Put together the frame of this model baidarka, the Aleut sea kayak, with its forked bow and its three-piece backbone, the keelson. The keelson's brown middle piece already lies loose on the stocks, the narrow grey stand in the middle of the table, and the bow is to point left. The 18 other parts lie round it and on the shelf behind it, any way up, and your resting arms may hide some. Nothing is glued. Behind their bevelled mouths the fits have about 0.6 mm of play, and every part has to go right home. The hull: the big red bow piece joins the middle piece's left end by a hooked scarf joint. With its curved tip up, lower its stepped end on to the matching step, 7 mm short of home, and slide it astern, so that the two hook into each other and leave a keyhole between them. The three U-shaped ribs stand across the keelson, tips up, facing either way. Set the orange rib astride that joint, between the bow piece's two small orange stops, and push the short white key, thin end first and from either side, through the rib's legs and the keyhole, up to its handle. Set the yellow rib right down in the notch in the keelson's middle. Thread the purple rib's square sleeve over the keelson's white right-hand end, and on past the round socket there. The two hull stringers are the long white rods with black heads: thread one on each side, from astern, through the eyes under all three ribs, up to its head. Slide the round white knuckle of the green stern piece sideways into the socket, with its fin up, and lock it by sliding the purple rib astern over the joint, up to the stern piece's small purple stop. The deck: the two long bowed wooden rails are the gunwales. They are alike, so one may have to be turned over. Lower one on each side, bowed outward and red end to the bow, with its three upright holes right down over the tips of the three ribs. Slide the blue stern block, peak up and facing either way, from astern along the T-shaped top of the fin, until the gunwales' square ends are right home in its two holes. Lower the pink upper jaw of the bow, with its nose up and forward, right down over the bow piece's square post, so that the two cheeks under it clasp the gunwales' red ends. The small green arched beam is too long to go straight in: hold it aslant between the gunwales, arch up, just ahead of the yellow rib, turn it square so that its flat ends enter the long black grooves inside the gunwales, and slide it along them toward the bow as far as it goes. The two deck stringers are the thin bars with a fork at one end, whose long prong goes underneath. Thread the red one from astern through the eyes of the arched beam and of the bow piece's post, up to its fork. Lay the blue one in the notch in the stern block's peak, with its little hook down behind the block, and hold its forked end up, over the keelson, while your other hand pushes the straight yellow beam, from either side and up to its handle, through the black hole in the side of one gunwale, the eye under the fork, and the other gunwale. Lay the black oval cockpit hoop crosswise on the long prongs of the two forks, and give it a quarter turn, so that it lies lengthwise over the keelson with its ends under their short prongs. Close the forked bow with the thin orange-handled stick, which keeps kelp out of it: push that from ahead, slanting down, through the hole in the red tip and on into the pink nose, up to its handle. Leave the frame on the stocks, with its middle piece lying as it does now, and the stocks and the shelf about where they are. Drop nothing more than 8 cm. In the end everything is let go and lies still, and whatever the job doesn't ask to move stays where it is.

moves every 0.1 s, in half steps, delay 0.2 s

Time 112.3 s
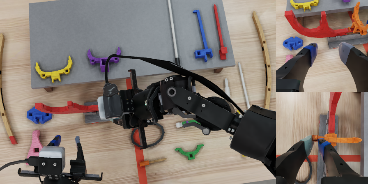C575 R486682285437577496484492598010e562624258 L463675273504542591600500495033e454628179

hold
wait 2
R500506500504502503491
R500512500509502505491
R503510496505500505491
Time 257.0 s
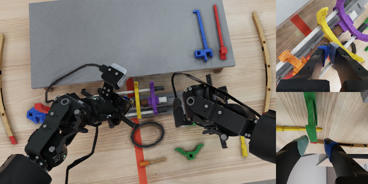C575 R556694289549587508483500599028e568623257 L497691295557576530576465445000e446632234

R503504494500502498473e499510490 L498502500
R501504492498502500486
R501504494498500500489 L498500500
R503504494498500500490
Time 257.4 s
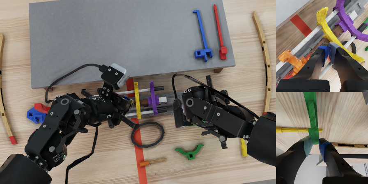C575 R556695289549587509483500599012e567624256 L497691295557576530576465445000e446632234

R503502494498500500490 L500498500
R501502494 L500500500
R503502496
R501502496 L500502500
R503502496
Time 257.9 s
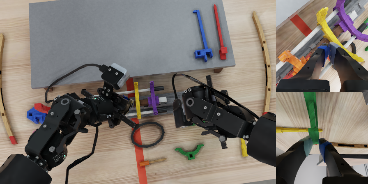C575 R556695289549587508483500599012e567624256 L497691295557576530576465445000e446632234

L500504500
L498504500
hold
L498502500
R499480496
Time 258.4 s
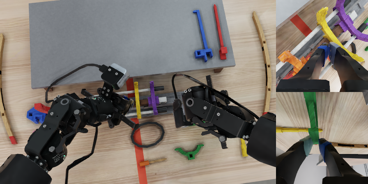C575 R556695289549587509483500599012e568624256 L497691295557576530576465445000e446632234

R497456496 L498500500
R489432525508496501490
R483420552514492502490
R479434568516490502490
R482456562514492502490e494468533
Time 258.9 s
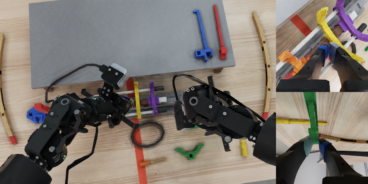C575 R556688288550586507482502598012e570622256 L497691295557576530576465445000e446632234

R485472551512494502490e492472531
R488476545510494501490
R491480535508496501490 L500502498
R491492525506498501490 L500502500
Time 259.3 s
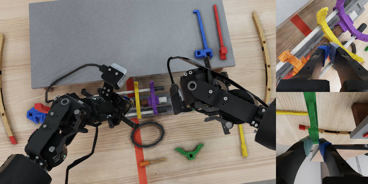C575 R553681297548586515477495597012e569618261 L497691295557576530576465445000e446632234

R488502517 L500502500
R488506513 L500504500
R489508511 L498504500
R491508511 L498504500
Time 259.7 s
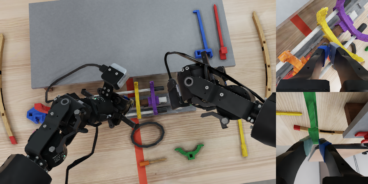C575 R551681300548586518476493597012e568618262 L497691295557576530576465445000e446632234

R491508509504498501490 L498502500
R493504507
R495500505 L498500500
R497496508
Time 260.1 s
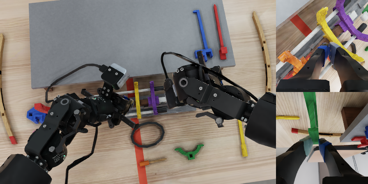C575 R550683301548586519475492597012e566619262 L497691295557576531576465445000e446632234

R497496508
R497496508
R497494508
R499494506
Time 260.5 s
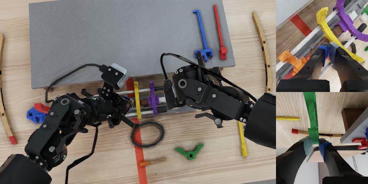C575 R550683301548586519475492597012e565619262 L497691295557576530576465445000e446632234

R499496504
L500502500
hold
hold
L498504500
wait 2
L498500500
R492504499
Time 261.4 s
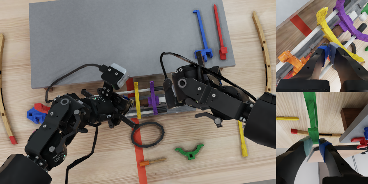C575 R549683301548586519475492597012e565619262 L497691295557576530576465445000e446632234

R488508498 L500498500
R484510496
R491510495
R489508494 L502500500
R486508496 L502500500
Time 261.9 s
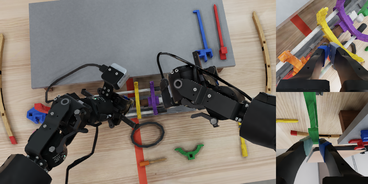C575 R547684302548586520475491596012e563619263 L497691295557576530576465445000e446632234

R486508496 L500502500
R493506495 L500504500
R499504496
R499502496
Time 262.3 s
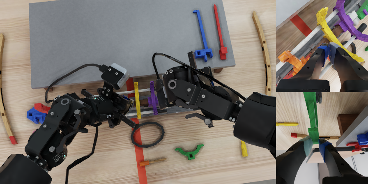C575 R545684302547586520475491596012e562620263 L497691295557576531576465445000e446632234

R499502496
R498504498 L498502500
R498504498 L498500500
R500502498
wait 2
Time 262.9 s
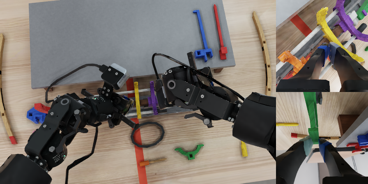C575 R545685302548586520475491597012e561620263 L497691295557576530576465445000e446632234

R502502498500502498490
hold
hold
hold
L500502500
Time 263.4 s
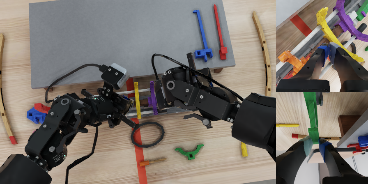C575 R545685301548586520476491597012e561620263 L497691295557576530576465445000e446632234

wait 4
R498500498502500498490
hold
hold
hold
L500500500
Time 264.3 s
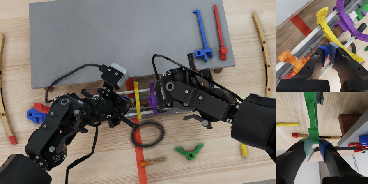C575 R545685301549585520476491597012e561620263 L497691295557576531576465445000e446632234

hold
R502498500500506500490
R504498501500514500490 L498500500
R501500504500516502490 L500498500
R501500508502514502490
R500500500500500500490
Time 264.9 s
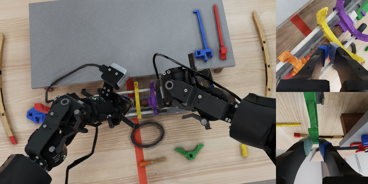C575 R545685300550585517480491598012e560621263 L497691295557576531576465445000e446632234

R500500500500500500490 L500500500
L500502500
hold
hold
